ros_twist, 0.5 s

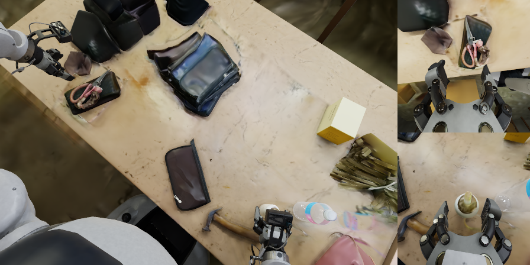R 369 -187 66, 69 44 -57, 54 -84 0, 83. L 248 634 167, 26 -2 -97, -11 -99 -1, 77. Camera 240 11 891, 20 18 -96, 67 -74 0

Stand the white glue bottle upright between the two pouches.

right_twist: {linear: {x: 0.000, y: -0.001, z: 0.000}, angular: {x: 0.00, y: 0.00, z: 0.00}}
right_gripper: {position: 0.041}
left_twist: {linear: {x: 0.000, y: 0.000, z: 0.000}, angular: {x: 0.00, y: 0.00, z: 0.00}}
left_gripper: {position: 0.078}
